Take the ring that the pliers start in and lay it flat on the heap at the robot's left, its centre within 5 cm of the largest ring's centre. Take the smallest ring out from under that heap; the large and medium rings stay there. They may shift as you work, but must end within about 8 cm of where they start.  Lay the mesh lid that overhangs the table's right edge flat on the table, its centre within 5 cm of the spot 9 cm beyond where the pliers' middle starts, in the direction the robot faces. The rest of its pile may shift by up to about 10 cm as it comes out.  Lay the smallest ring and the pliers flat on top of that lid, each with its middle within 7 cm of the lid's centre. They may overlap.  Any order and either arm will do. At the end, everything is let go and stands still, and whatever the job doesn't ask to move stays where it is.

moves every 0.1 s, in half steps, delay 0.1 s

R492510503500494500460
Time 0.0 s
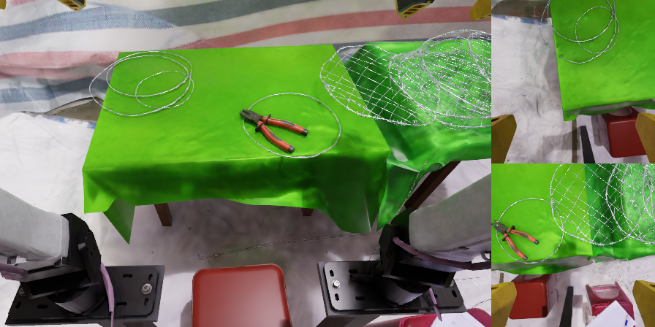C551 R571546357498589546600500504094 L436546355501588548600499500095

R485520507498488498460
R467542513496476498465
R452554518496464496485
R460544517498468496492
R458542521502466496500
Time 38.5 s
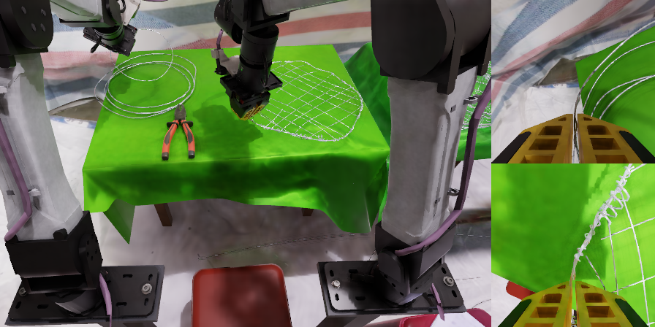C551 R503607369489599505581506558002 L424594424470564571588547495003

R433494529518492500498 L505490460472496480498
R438502527518492500498 L508486456472496476498
R447506530518492500498 L508482454474494476498
R449508536518492500498 L506480458476494476498
R457510536520490502498 L505478460478492478498
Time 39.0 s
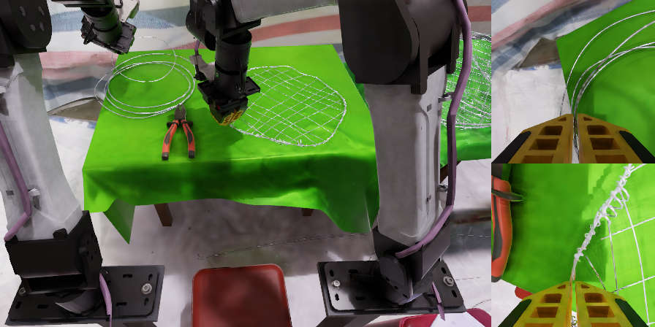C551 R495610367491600505582504558002 L428597416479580556594533487003

R463510535518490504498 L505478464480494480498
R465510533518490505498 L503480468481494482498
R467514531516488503498 L501484470483494485498
R469516530516488503498 L498488474485494485498
R472514528514488503498 L496488480491494489498
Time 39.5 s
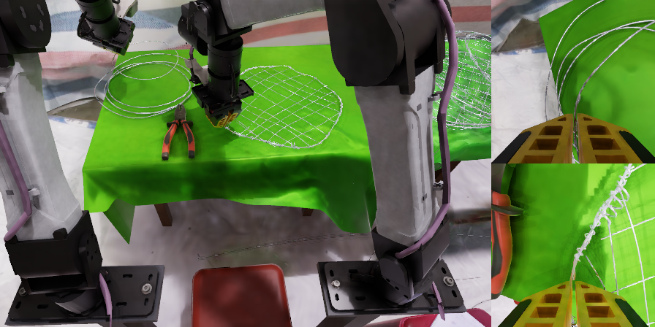C551 R493612368492599508582502557002 L430596411486588545596522485003

R472514524512486505498 L495484484491494489498
R474516522512486505498 L497480484491494489498
R474516520512486505498 L495478488493496489498
R474514520510486505498 L493478489497496492498
R474512518510486505498 L493480493499496494498
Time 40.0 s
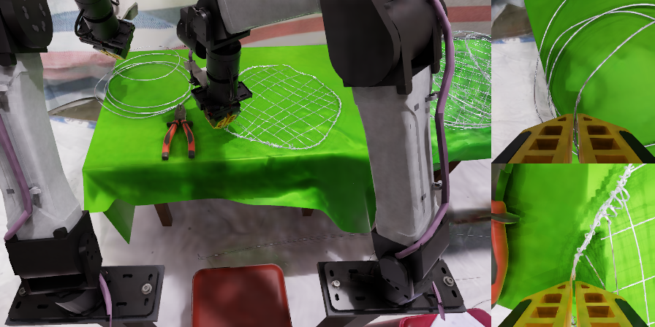C551 R492613369492599510583501556002 L431597408491591539597517485003

R474510518508486505498 L490478497
R474510518508486505498 L490478501
R474510518508486505498 L490476503
R474510518508486505498 L490476503
R474508518508486505498 L488474503504496498498
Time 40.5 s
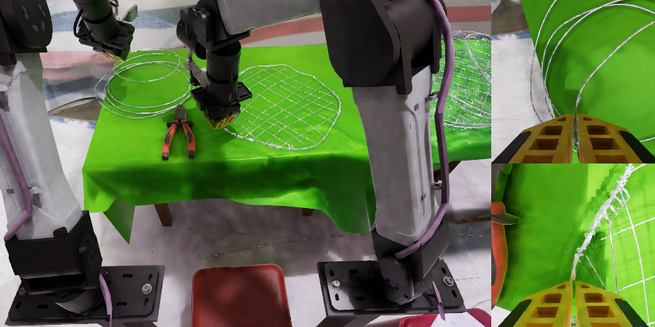C551 R492613369492599510583501556002 L432598407491592538598515485003

R475508516508486505498 L490474503504496498498
R475508516508486505498 L490474505504496498498
R475508516508486505498 L490474503504496498498
R475508516508486505498 L488474505504496498498
R475508516508486505498 L488474505504496498498
R477506516508486505498 L490474505504496498498
R479500512506488504498 L490474505504496498498
R483494509504490504498 L490476503
R483492507504494504498 L488474503504496498498
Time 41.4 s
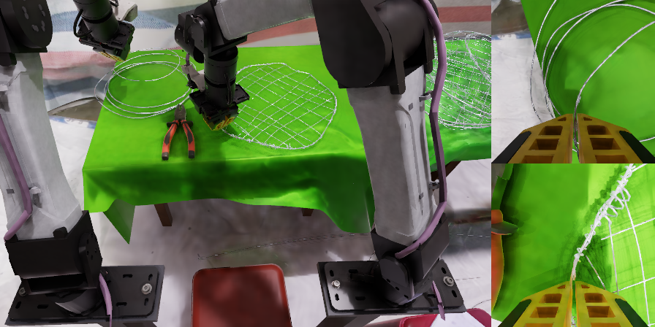C551 R491615371493599512581499559002 L432598407491592538598515485003

R485492507504494504498 L490476503504496498498
R485492507504494504498 L490476503
R485490507504494504498 L490476503
R485490507504494504498 L488476503
R485490507504494504498 L490476503
R485490507504494504498 L490476503
R485490509504496504498 L492476503
R487492509504496504498 L492478503
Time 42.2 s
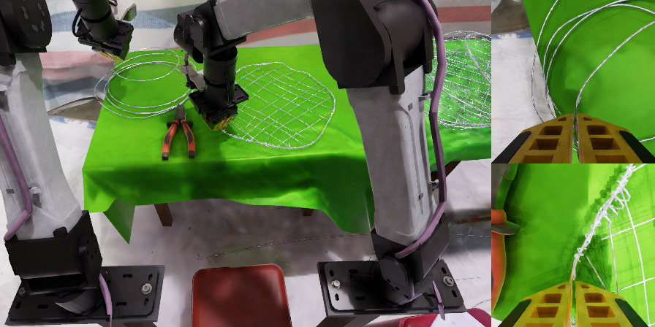C551 R490615370492599512580500560002 L431597407491592538598515485003

R493494507 L492478505
R496496506 L492478503
R498496506 L492478503
R498496506 L492480503
R498496506 L492480503
R498480506502500502532 L492480503
R498464506502500502532 L492480503
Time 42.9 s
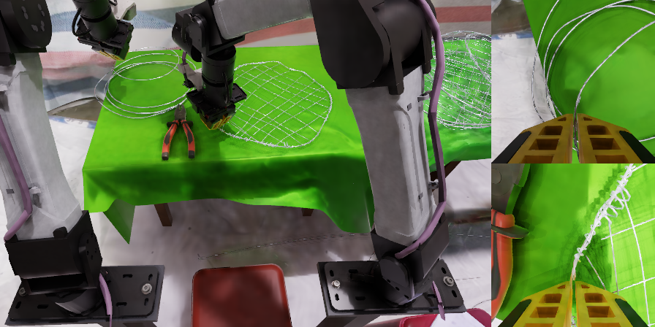C551 R489615371490599511579501561012 L431597407491592538598515485003

R494428503504504502521 L492480503
R494398499504508498500 L492480503
R475418482508524499500 L492480503
R459446466510538501500 L494482503
R473476464508538499500 L498486502
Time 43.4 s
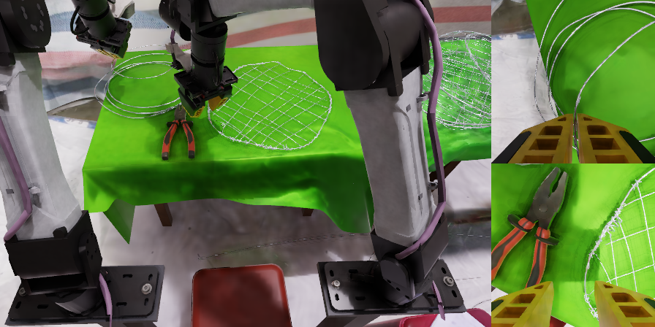C551 R481605369486598513581503559033 L430596408491592539598515486003

R478500474510540499500 L500490500
R489516493514542499500 L502494498
R492528501516542499500 L500492500
R497518510514534499500 L500492500
R501522514512526499500 L500492500
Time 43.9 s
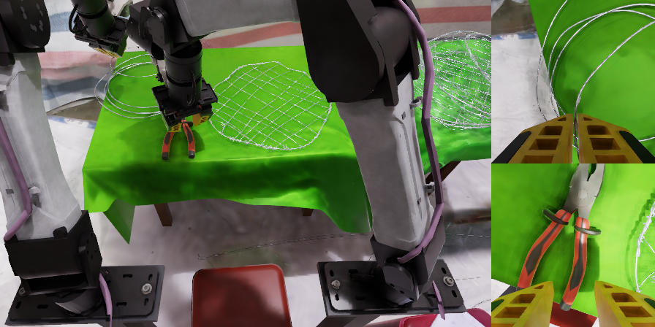C551 R474608362488598517589503546033 L430595408491592539598515487003

R508528519510520497500 L500492500
R516534519510516495500 L500492500
R519534518508514495500 L500492500
R517526517508512495500 L500494500
R514518519508512495500 L500492500
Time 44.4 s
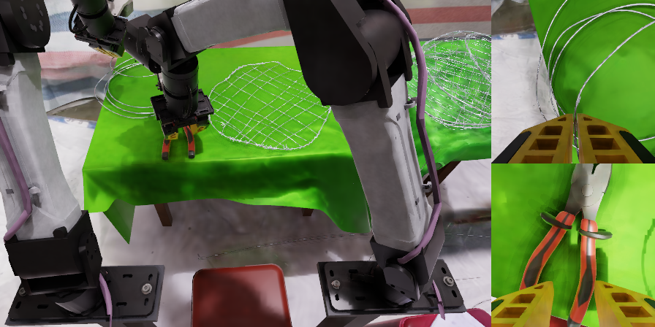C551 R473614362488598518591503542033 L430595408491592539598515487003

R516516519508510495500 L502492500
R519518518508510495500 L500494500
R519524518508510495500 L500492500
R519526516508510495500 L500494500
R519526516508510495500 L502494500
R519526516508510495500 L500494500
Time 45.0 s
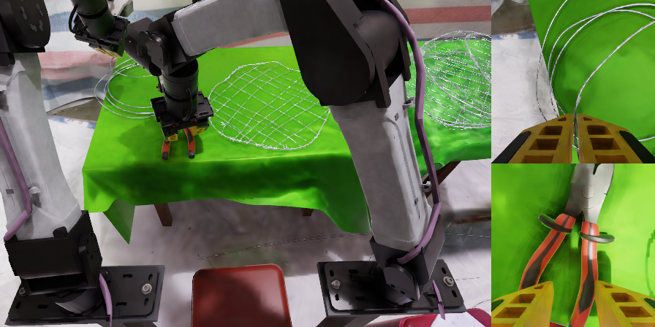C551 R473614363487597519591503541033 L430595408491592539598515487003

R519526516506510495500 L500492500
R519526516506510495500 L500492500
R519526516506510495500 L500492500
R517526515506510495500 L500492500
R517526515506510495500 L500492500
R517526515506510495500 L500492500
R517526515506510495500 L500494500
R519526516506510495500 L500494500
R519526516506510495500 L500494500
R519526516506510495500 L500494500
R519526516506510495500 L500494500
R517526515506510495500 L500494500
R519526516506510495500 L500494500
R517524515506510495500 L500494500
R517524515506510495500 L500494500
R517524515506510495500 L500494500
R519526516506510495500 L500494500
R517524515506510495500 L500494500
R517526515506510495500
R517524515506510495500
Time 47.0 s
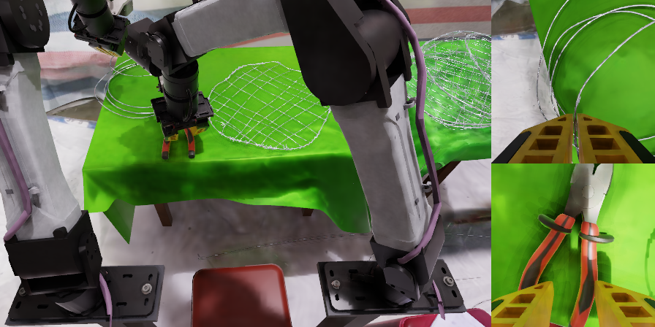C551 R473614363487597520591503541033 L430595408491592539598515487003

R517526515506510495500
R517524515506510495500
R517524515506510495500
R519520516506510495505
R519514516506510495505
R523504516507510493500
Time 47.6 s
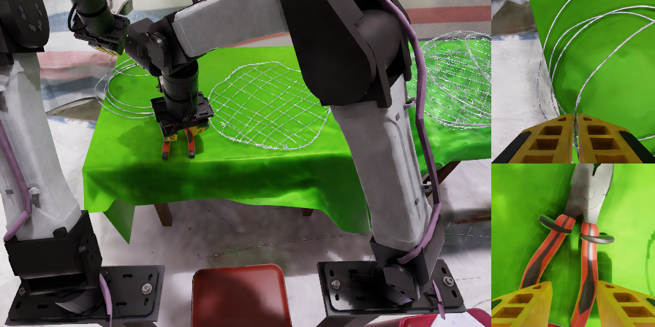C551 R473615363487597520591503541037 L430595408491592539598515487003

R527492516505512492500
R525496516504512494500
R525502514504512494500
R521508512506510495500
R519512512504510494500
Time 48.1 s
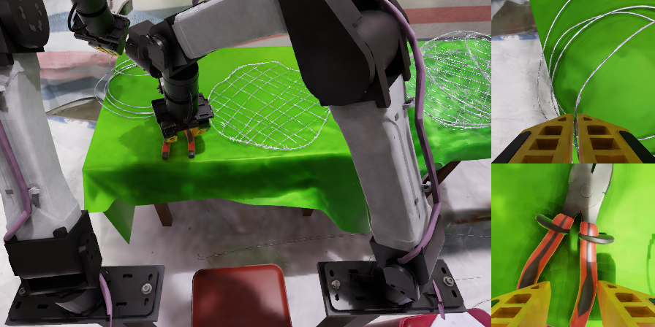C551 R473615363488597520591503541037 L430595408491592539598515487003

R519514514506510495500
R519514516506510495500
R519512514506510495500
R521510516506510495500
R521508514504510494500
